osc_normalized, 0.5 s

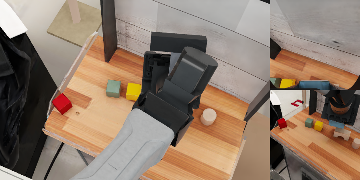R 433 -19 66, 68 26 -69, 34 -94 -1, 57. Camera 136 -82 780, 34 16 -93, 42 -91 0

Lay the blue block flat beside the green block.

[-0.138, 0.429, 0.052, -0.005, 0.005, -0.015, 0.56]
